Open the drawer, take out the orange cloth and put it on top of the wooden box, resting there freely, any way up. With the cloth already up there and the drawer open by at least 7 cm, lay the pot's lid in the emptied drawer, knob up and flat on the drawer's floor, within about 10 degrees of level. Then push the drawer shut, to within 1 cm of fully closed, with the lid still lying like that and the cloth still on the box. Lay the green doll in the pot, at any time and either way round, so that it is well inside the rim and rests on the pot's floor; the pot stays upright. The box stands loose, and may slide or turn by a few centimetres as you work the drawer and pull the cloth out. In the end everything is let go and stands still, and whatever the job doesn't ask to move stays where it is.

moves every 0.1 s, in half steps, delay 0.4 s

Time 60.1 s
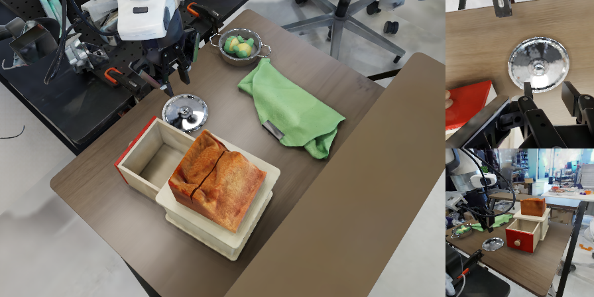C563 R480641352511599488572501569038e430484408

R502496500
hold
R497498504
R497500506
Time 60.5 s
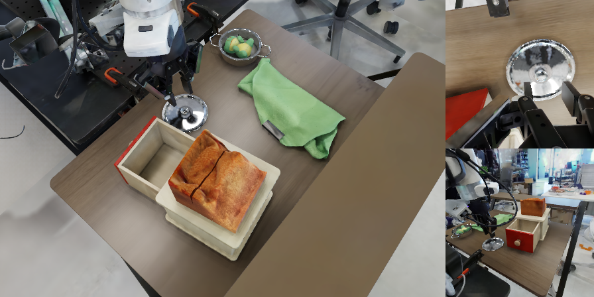C563 R481643351511599488573500569038e433487403

R495500507
R497500504
R496498502
hold
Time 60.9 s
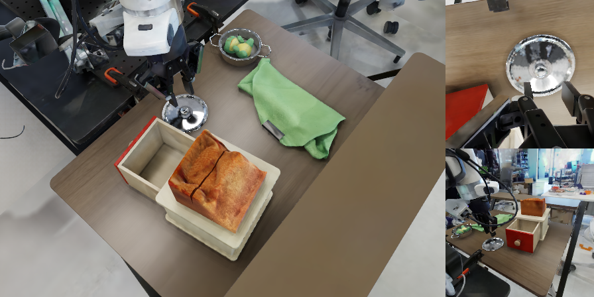C563 R481643350512598487573500569038e433487403

hold
hold
hold
hold
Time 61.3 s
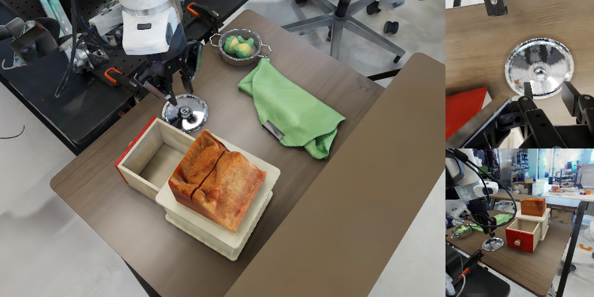C563 R481643351512598487573500569038e433487403

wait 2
R500518498
R502534498
R502538500
R508548501
R512550499
R516548496
R515540492
R517538488
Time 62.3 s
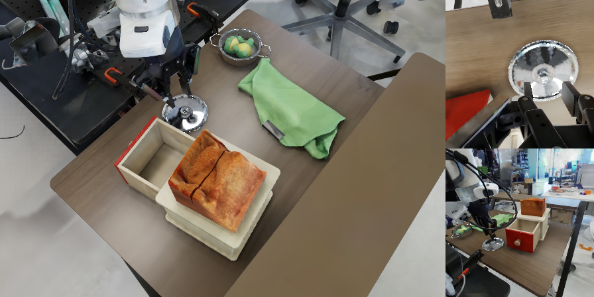C563 R480646351512598487573500568038e434489402

R515536488
R515536488
R515536488
R515536490
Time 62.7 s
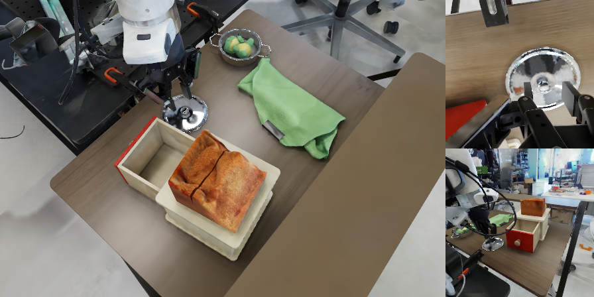C563 R480649352513598487573500568038e437491399

R515530490
R513524490
R513520492
R511518493
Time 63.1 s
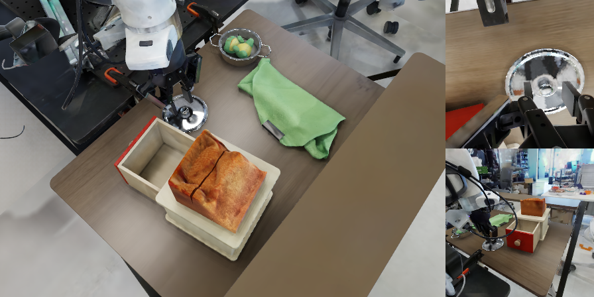C563 R480652351513598487573500569038e439493397

R511516493
R511516493
R509516495500500502462
R507512495500500502462
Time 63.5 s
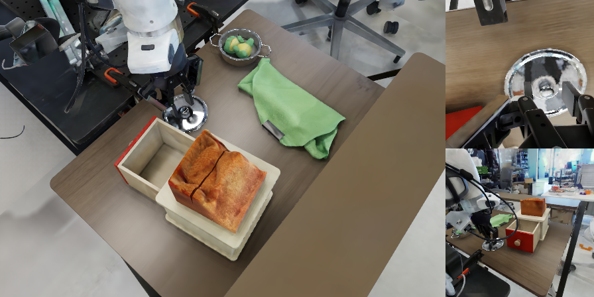C563 R481653351513598487573499569038e440494396

R504508498500500500466
R502502498500500500476
R498502502502500500483
R496502502502500500484
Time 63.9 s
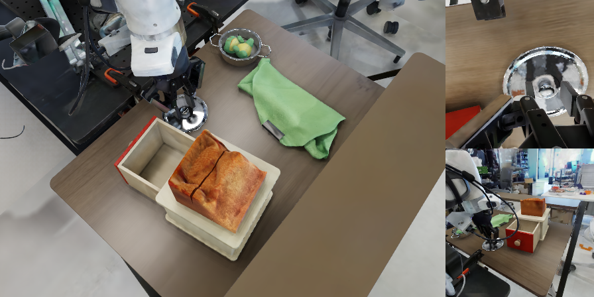C563 R482655350512598487573500569025e441495396

R496502502502500500484
R496502502
R496502502
R496502502
R496502502
R497502504
R497502504
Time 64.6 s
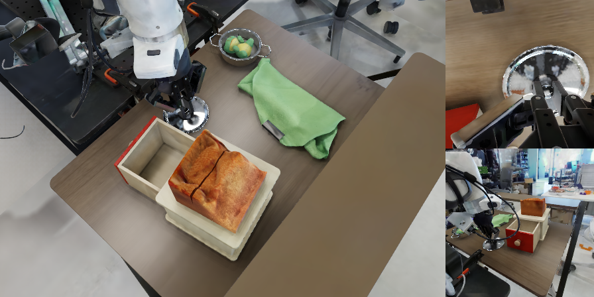C563 R482655349512598487573500569017e442496395

R497502504
R497502504
R497502504
R497502504
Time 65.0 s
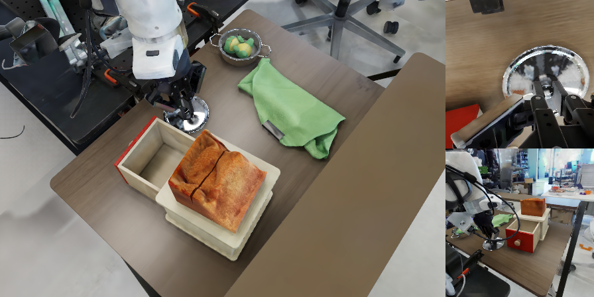C563 R482655349513598487573499568017e441496395

R497502504
R497502504
R497468504
R497432504
R496380502
R496332499
R480314468501490508490
R461316442504482514490
R443360402509468523490
R439402369513460527490
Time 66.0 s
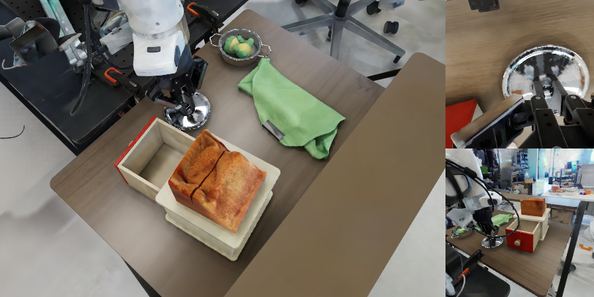C563 R484650350513599490573497568017e436492397

R450446361515462524490
R460476362515466520490
R471504379510478515490
R476520392505486509490
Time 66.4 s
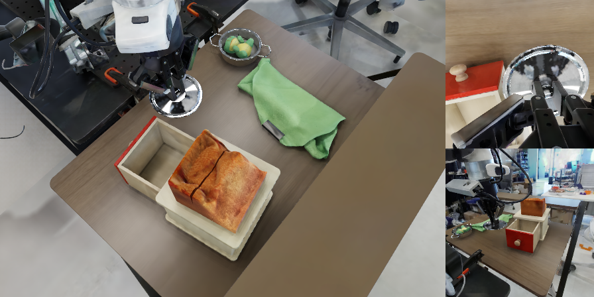C563 R478626339505600496564500577017e425483408

R486518423501492506490
R494508450499494504490
R498494470499496504490
R499484480497496504490
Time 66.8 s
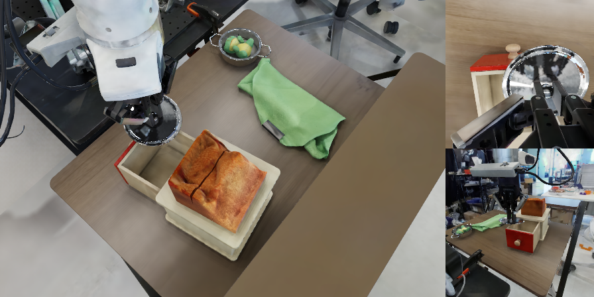C563 R472624323498600503554498584017e423486401

R498478482497498504490
R496478482495498505490
R496482486497498504490
R497486492
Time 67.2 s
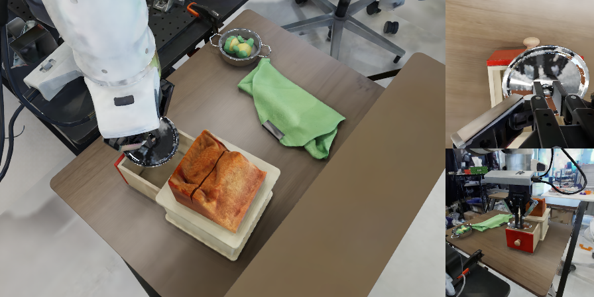C563 R471628319498600505553497585017e424490395

R498490498
R498494502
R497496504
R497498504
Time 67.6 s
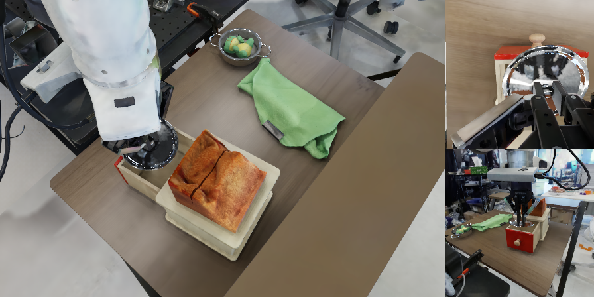C563 R471626317497600504552499585017e424490395

R497500504
R499502504
R499502504
R499502504
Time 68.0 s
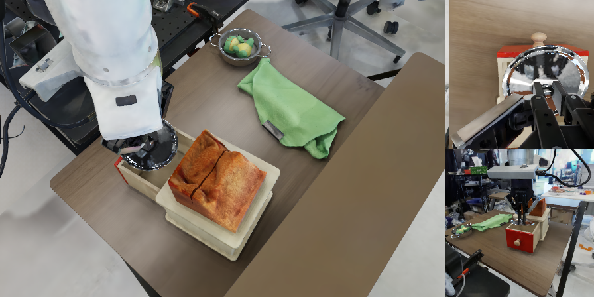C563 R471625316496600503552499586017e424489396

R499502504
hold
hold
hold
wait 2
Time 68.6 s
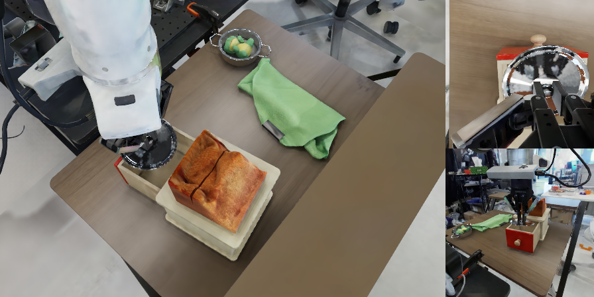C563 R471625317495600504552499585017e424489396

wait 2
R504516498
R505532495
R517538488
R528540480
R539536473
R544530466
R544524462
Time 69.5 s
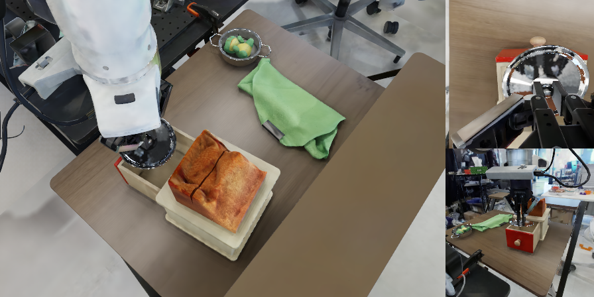C563 R471627317495600503552500585017e425490396

R538522465
R527526470500500498490
R517532476
R512542480498500496490
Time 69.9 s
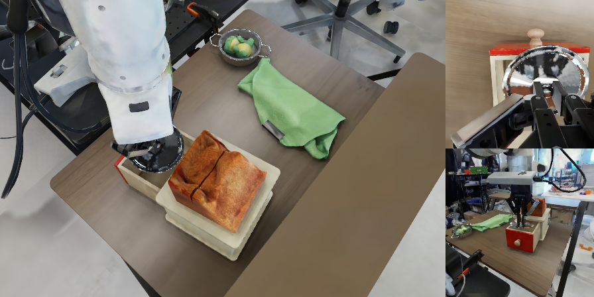C563 R474629317495600503552500585017e426492393

R510550483497500492490
R509564489495500489490
R505570493495500489490
R503566496495498489490
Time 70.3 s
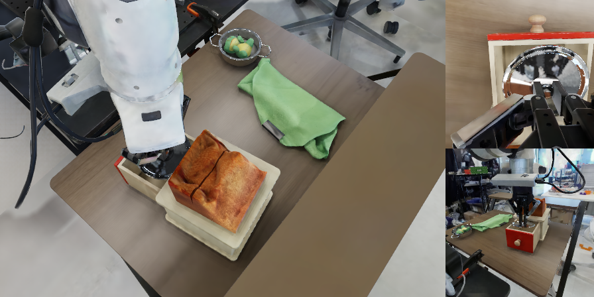C563 R477631314496600502552501585017e428494391

R501548496497498490490
R501540494497498490490
R501532494497498492490
R501532494497498492490
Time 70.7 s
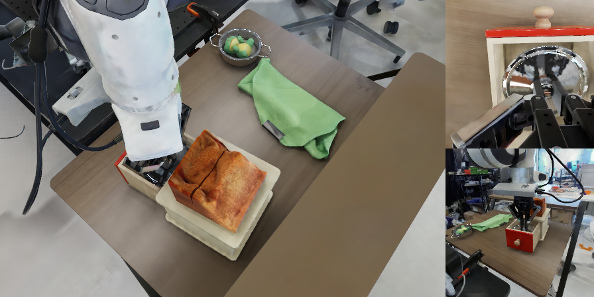C563 R478638313500600499553501585017e428496388

R501532494497496492490
R499534494497496492490
R499534494497496492490
R499532494499496492490
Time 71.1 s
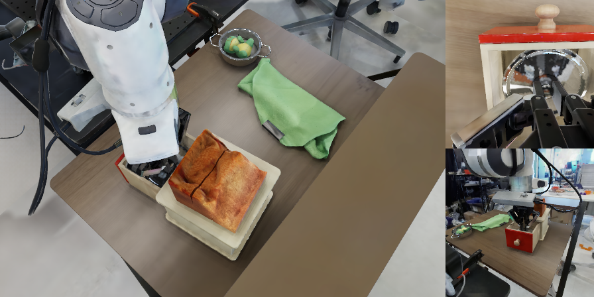C563 R478642314503600497553501585017e428498386

R499526492499496494490
R499520492500496496490
R501514492500494496490
R501512492500494496490
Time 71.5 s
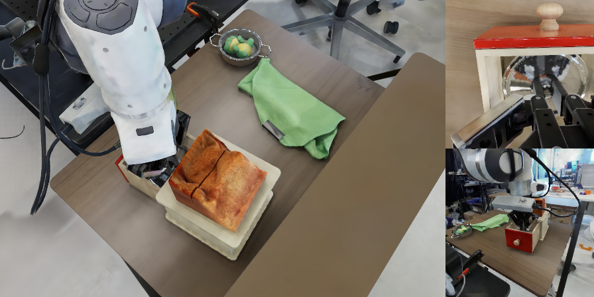C563 R478645314505600496554501584017e428499385

R501512492500494496490
R501512492500494496490
R501512494500496498514
R501510496502498498509
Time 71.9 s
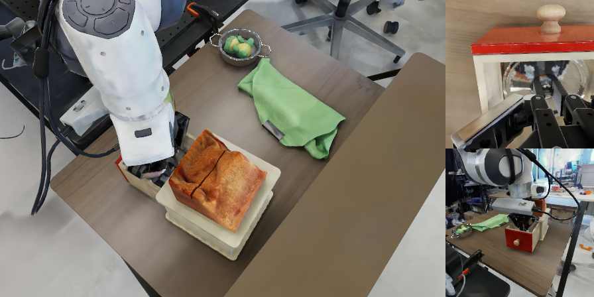C563 R478646314506600496554500584017e428500384

R506504497502498498509
R505500495
R504502498
hold
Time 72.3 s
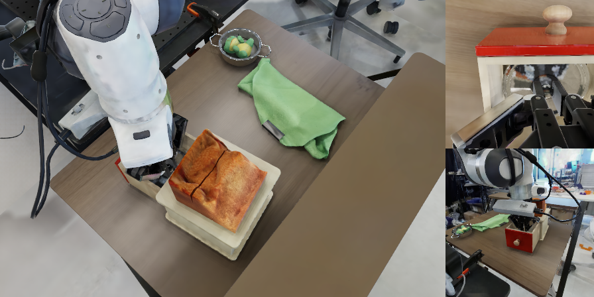C563 R477647313507600495552501585021e427500384

hold
hold
hold
hold
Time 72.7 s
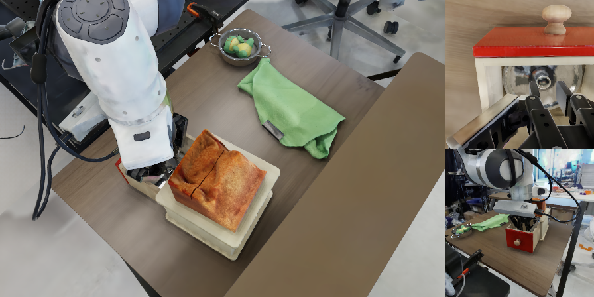C563 R478647313508600495551500586026e427501383

hold
R496502502
R496502502
R496502502
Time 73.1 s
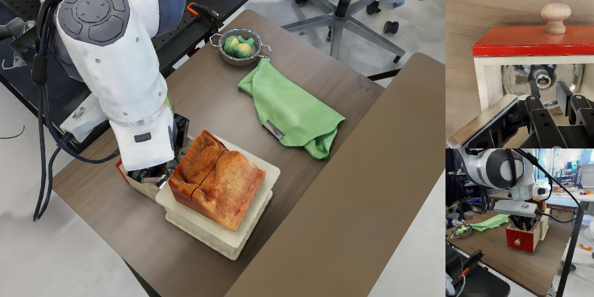C563 R478647313508600495551500586026e427501383

R496502502
R496502502
hold
hold
R494462503
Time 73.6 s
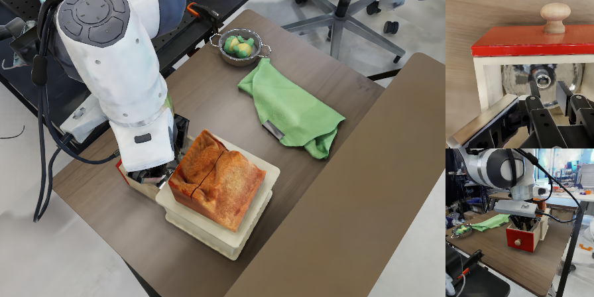C563 R478647313508600496551500586026e427501383

R493424505498502498500
R487372508496502497500
R482326514493500495500
R436348548488500487492
R389390582483498480492
R358446605479498476486
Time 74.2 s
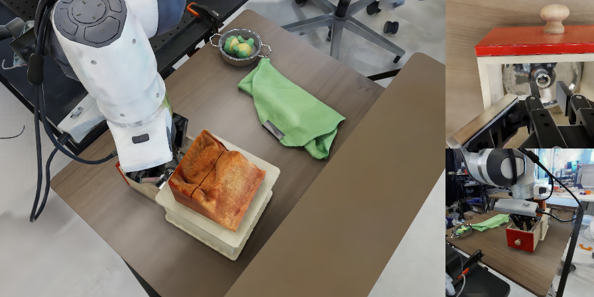C563 R478643311509600496552498585026e425498386

R370480591480500482492
R379494582478500489494
R404494567481500492500
R426540550481500496500
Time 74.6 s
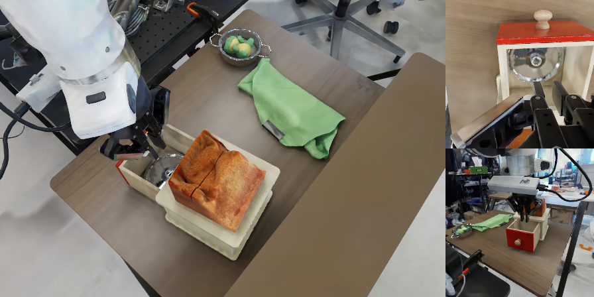C563 R470625316522597493552494585016e418488398

R436590536484500502500
R460616519489500505500
R487628508495500505500
R518594484
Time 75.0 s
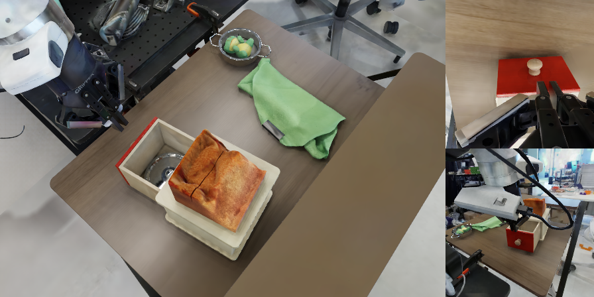C563 R456627326532594487551494586009e411484403

R540556463
R556520445492502503500
R565498437491502505500
R572490434491504505500
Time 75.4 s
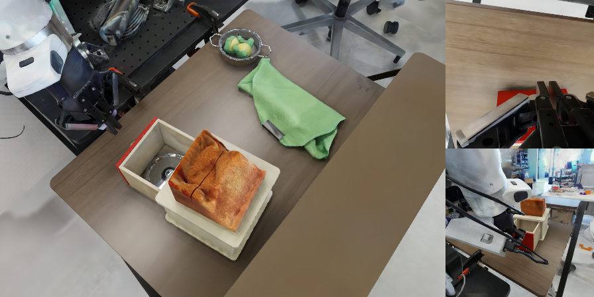C563 R453644331531594486551496586009e407490393

R577488436493504505500
R583488435495504505500
R584488433
R577490438
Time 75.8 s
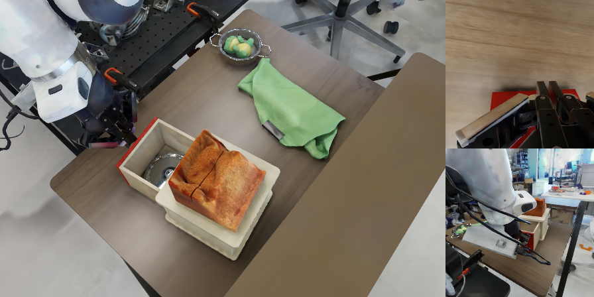C563 R461648325531594485550497586009e410496386

R569490443
R545492458
R523492471
R507492479
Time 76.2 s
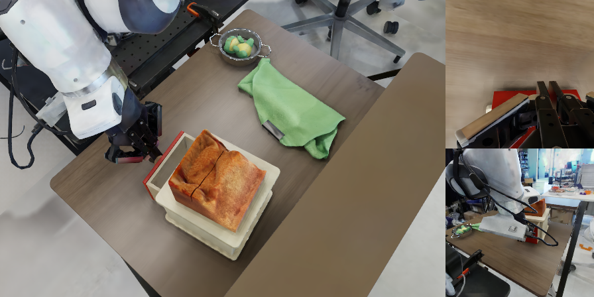C563 R474647317530594484550499587009e423499385

R498490486
R499490488
R499490490
R501490494
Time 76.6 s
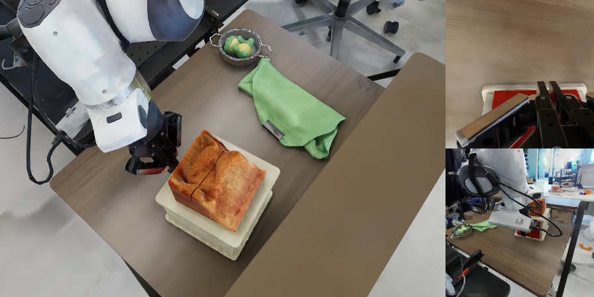C563 R480647313530594484550499587009e428500384

R501490496
R502490498
R500490498
R498492500
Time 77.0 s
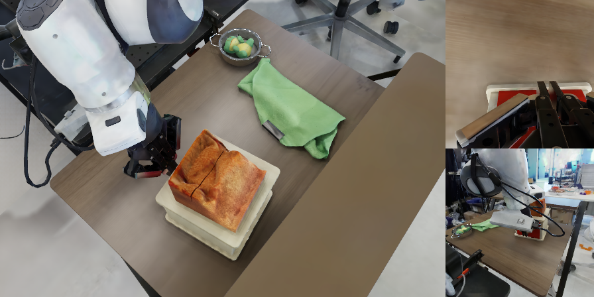C563 R480647312529594483551500586009e428501384

R498492500
R498494500
R498496502
R498498502
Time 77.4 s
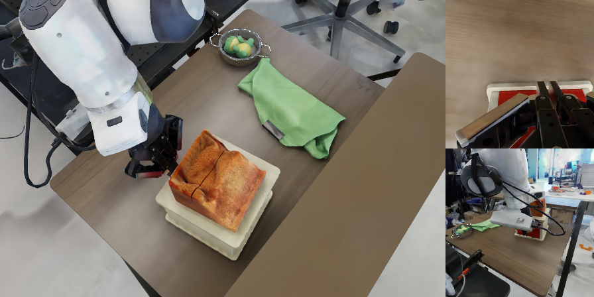C563 R480647311529594483552500586009e429501384

R497500504
R497500504
R497502504
R499502504
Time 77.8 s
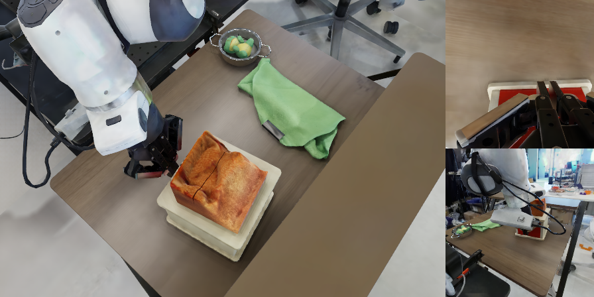C563 R480646311529594482552500586009e429500384

R499504504
R499504504
hold
hold
hold
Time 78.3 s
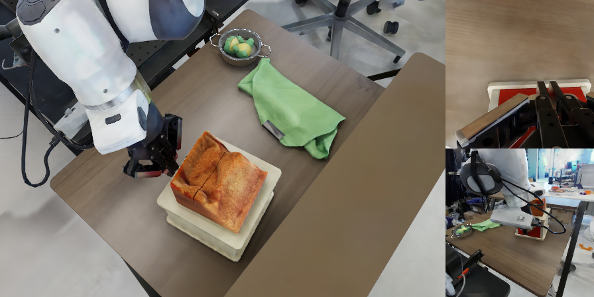C563 R480646311529594482552500586009e429500385

hold
hold
R481482510
R461462523
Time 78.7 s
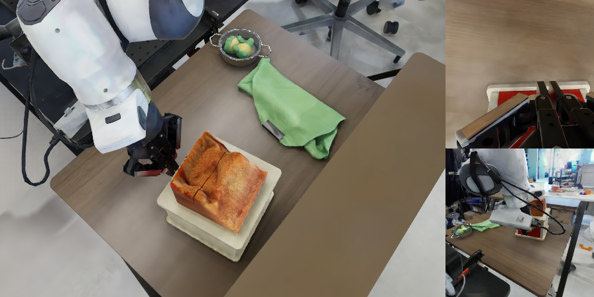C563 R480646312529594482552501586009e428499386

R451446528502500498518
R449434529502500498518
R459428527502498500536
R469426528502496500526
R477424529502494500538
R477422527504496498529
R475424525504498498539
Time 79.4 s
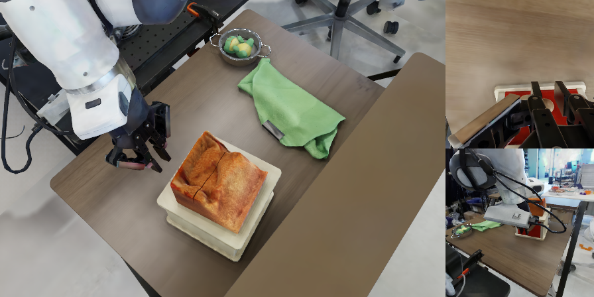C563 R473639314528594481554501584031e425494390

R472424522506498499530
R478444519506500499521
R486464516506500499512
R492484513
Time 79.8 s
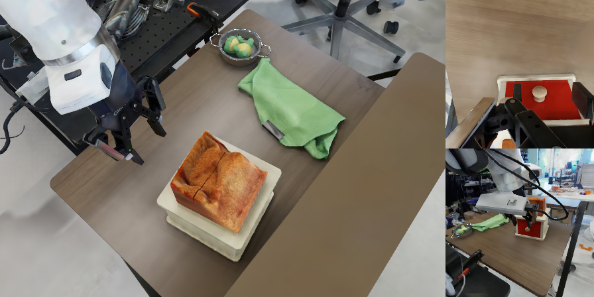C563 R471629316529594480552502585068e423487399

R497496510
R499500508
R499500504
R500498502
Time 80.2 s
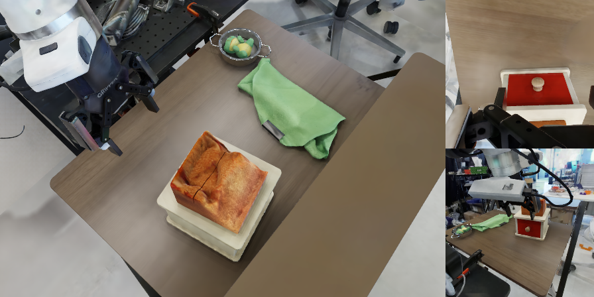C563 R468622317529594480553502585089e421483406

R502496500
R504494498
R506496497
R503498496
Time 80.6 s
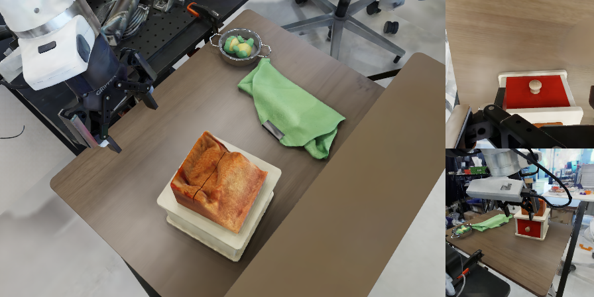C563 R468622319529594482552500585089e421483406

R503500496
R501502496
hold
hold
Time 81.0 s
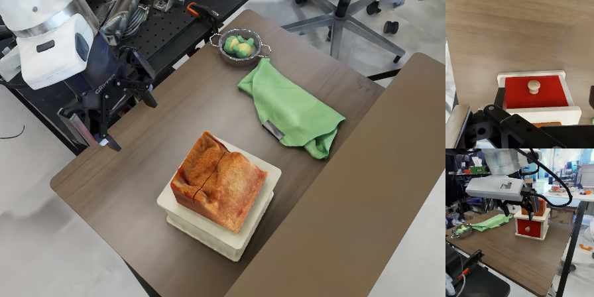C563 R468622319529594483552500585089e421483407

hold
hold
hold
hold
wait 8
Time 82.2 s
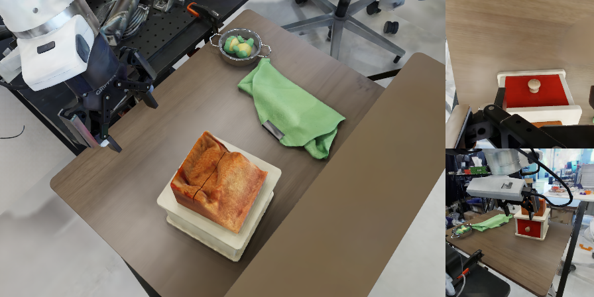C563 R468622319529594483552499585089e421483407

hold
hold
hold
hold
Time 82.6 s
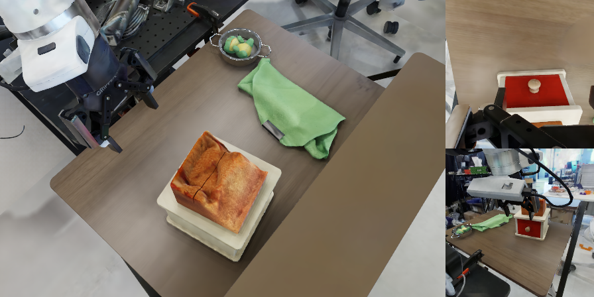C563 R468622319529594483552499585089e421483406

hold
hold
hold
hold
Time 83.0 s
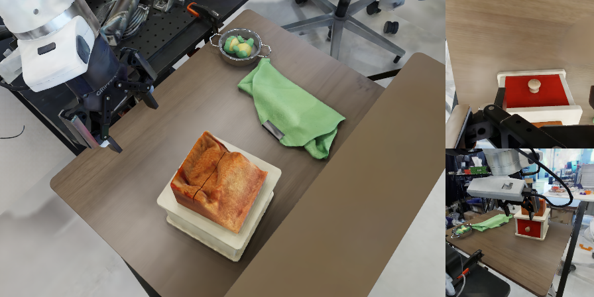C563 R468622319529594483552499585089e421483406

hold
hold
hold
hold
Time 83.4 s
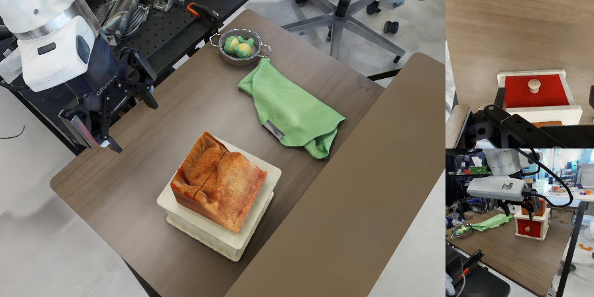C563 R468622319529594483552499585089e421483406

done
